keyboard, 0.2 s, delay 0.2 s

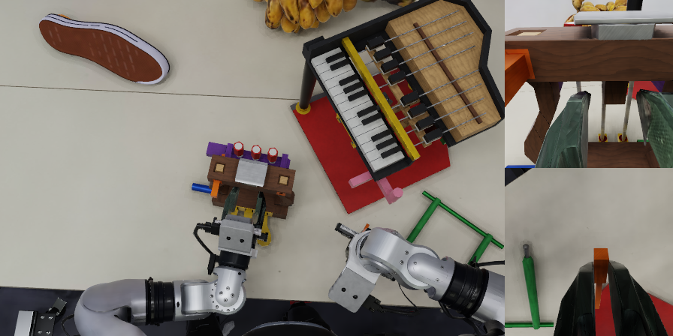R 172 855 126, -4 99 10, -87 -9 49, 9. L -5 805 226, 20 -1 98, 98 0 -20, 33. Camera 933, 0 95 31, 100 0 0

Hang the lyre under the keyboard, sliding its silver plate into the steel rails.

R> a20 r20 s3 k2 q3 l3 x9 L> a2 f1 s1 x4
